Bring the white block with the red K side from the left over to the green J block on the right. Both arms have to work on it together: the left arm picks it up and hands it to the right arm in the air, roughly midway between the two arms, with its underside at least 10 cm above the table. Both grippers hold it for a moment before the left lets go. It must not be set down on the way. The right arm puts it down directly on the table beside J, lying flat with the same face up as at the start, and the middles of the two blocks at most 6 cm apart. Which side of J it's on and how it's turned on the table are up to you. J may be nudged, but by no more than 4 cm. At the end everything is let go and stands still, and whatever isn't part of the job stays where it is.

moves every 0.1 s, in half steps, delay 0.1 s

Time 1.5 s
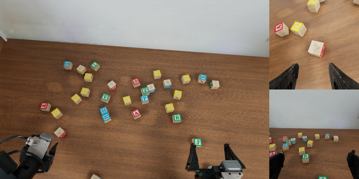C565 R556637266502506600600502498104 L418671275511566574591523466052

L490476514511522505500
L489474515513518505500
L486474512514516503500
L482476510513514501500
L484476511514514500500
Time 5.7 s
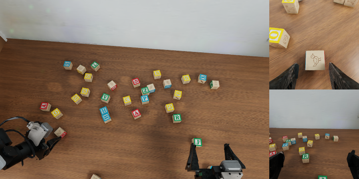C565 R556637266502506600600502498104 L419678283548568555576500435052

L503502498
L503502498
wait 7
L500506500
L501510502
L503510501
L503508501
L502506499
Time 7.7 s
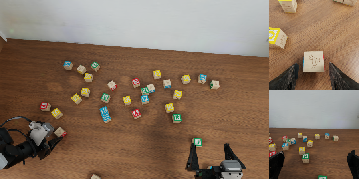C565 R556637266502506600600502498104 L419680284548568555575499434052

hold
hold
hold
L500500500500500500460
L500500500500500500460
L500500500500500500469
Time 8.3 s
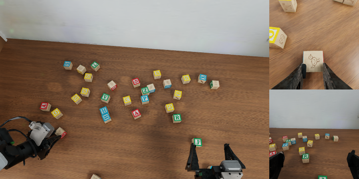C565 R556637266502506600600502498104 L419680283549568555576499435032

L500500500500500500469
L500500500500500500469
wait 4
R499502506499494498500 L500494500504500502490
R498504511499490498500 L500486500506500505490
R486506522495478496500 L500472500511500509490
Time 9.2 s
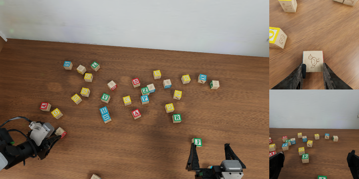C565 R556637267502506600600502498104 L419680284549568555576499435032

R469512529493464493500 L498456501516500513490
R451516531489452491500 L497434507522502519490
R439510528489444488500 L499420506525504519490
R431496523494442487500 L512414504517514515490
R434478521501444487500 L527412503508524509490
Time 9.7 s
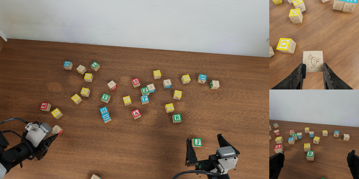C565 R553642273483515597599502517104 L420671283543566561575511435032

R447472515505456489500 L520422515510524508490
R450476512505458489500 L527418528516528513490
R450474515505456489500 L546422524513532508490
R456474513505462489500 L544430521513528508490
R453474513505460489490 L548434523513526508490
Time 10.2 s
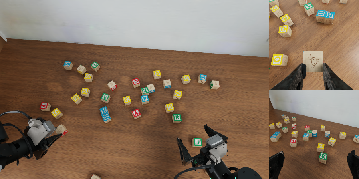C565 R545642277461520590592500540104 L428662282552568552565507425032

R449476511505456489490 L560438520509528506490
R454476510505460489495 L553444517509524506490
R450482508503458491491 L554448519508522504490
R446484506503456491491 L562450516505524504490
R451480507506460491495 L556454515506520501490
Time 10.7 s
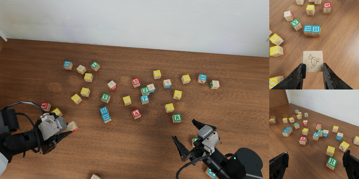C565 R538642280442527577580500560089 L441654283561569540548508413032

R451480507507458493491 L560458517503520501490
R450480508506456491491 L568462514500522500490
R454480507507460493500 L559464515502520499490
R453480506510458493491 L562468516500520500490
R450482505507456493492 L569468516500522500490
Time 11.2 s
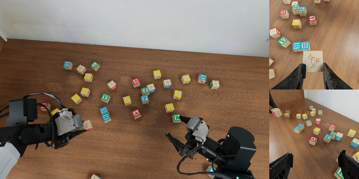C565 R531642283429532562566500575078 L454651284567569528533507406032

R455482505508462494500 L562468516500518500490
R453480506511460495491 L563470515499518498490
R450482505508456494491 L572472516499522498490
R456484506509460496495 L565474516501520497490
R455482509512458496491 L566474515501520497490
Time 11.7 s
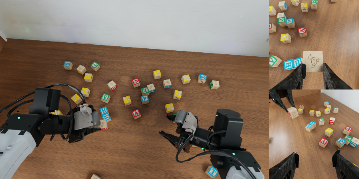C565 R523642285417539541545504589062 L469649284571569513516502401032

R451484507511456498492 L573472515501522497490
R457484508512462499500 L566472515501520497490
R455486509514462500500 L561474514501520497490
R456488506513464501500 L555476513502518496490
R454490507511466502500 L555476513502518496490
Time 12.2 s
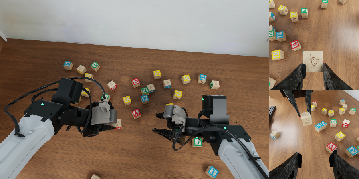C565 R517643286412543522527505596054 L480648285572570501503499400032

R463490503511474502500 L544476511504514495490
R466488504511482505500 L534474511504510495490
R469490504509488506500 L528474510504508495490
R468494503505490507500 L526474509504508495490
R472496505503494505500 L523476509504508495490
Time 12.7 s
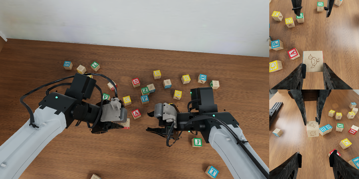C565 R510644287411544511513502599054 L488648286571570494494498400032

R473496504501496504500 L523476509504508495490
R475498503498496504500 L523474509505508494490
R477502501495498503500 L525474507505508494490
R480504502 L520474508505506494490
R486502500 L516476506505504494490
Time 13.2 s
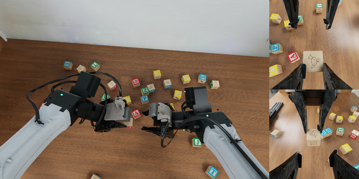C565 R506643288410543510511499599054 L490648287571570492491497400032

R491504497 L512476506504504495490
R493504497 L511476505504504495490
R493504497 L512476506504504495490
R493504497 L512476506505504494490
R493502497 L509480506504504495490
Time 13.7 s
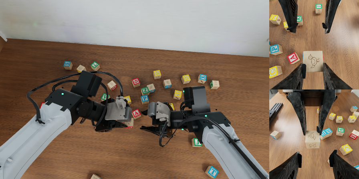C565 R505644288410543510511500599054 L491647287571570491491497400032

R495500496 L505488504
L504494502
hold
hold
hold
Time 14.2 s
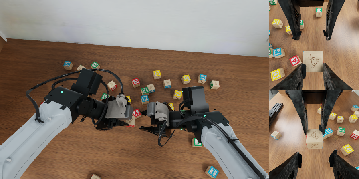C565 R505644288410543509511501599054 L492645287573568491489498401032

hold
hold
hold
hold
R496504501
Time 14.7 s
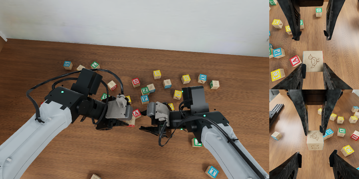C565 R504644288410542509511501599054 L492645287573568491489499401032

R488506501
R480512499
R479516498
R482518498493502497500
R487518499493502497500
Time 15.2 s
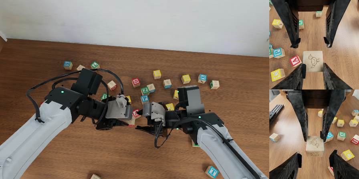C565 R501643289409541509509499600054 L492645287573568491489499401032

R488518501495504496500
R489520502497504495500
R488520501494504495500
R491520501494504495500
R497518502497504495500
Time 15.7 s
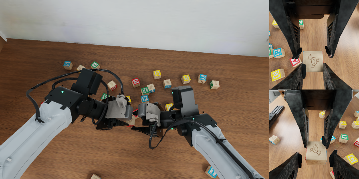C565 R497645288409540508508500600054 L492645287573568491489499401032

R502514503497506495500
R505514504498504494500
R504512502498504494500
R504512502498504494500
R504510502498504494500
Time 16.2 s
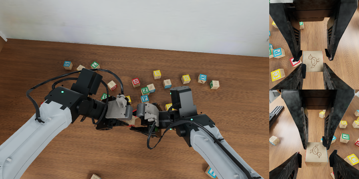C565 R496646288409540508509501600054 L492645287573568491489499401032

R506510501
R503506501
R502504499
hold
hold
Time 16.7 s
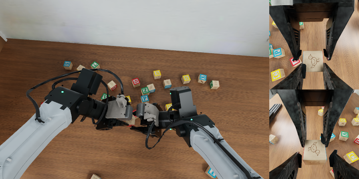C565 R497647289410542509510500599054 L492645287573568491489499401032

hold
hold
hold
R500498500500500500460
R500498500501500502460
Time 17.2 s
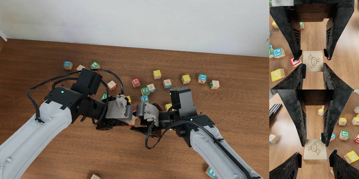C565 R497647289410543509510501599054 L492645287573568491489499401032

R500498500501500502467
R500498500501500502469
R501498502501500502469
R501498502501500502469
hold
hold
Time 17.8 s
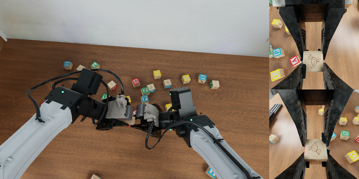C565 R497647288410543509510502599032 L492646287572568491489498401032

hold
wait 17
L499498498500500500530
L500498500500500500530
L500498500500500500523
hold
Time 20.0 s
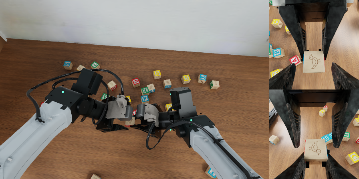C565 R497647288409541508510502600032 L492646287572568491489498401060

hold
R502502503
R518502502 L494496499
R534502501 L488490501
R561500497502508496490 L481484501
R577494495508512497490 L475478505
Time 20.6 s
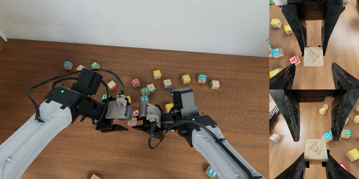C565 R498648288410542508510504599032 L492645287572569490489497401061

R575490489509514499490 L474476508505500497500
R575490482512514499490 L471472508508502497500
R577492478510516500490 L466470507509502496500
R583498476509518499490 L461468507509502496500
R561496482507514500490 L473472507509504496500
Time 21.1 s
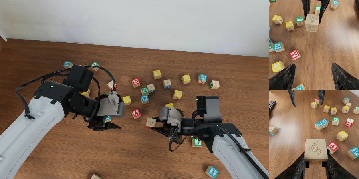C565 R517649286413544521524502597032 L485642288571569489490495401061

R558498482509512499490 L475474505511504495500
R565500477507514500490 L472476505509504496500
R579504474507518500490 L462476504507502495500
R557500480509514499490 L473478507509504496500
R554502480509512499490 L477484506509504496500
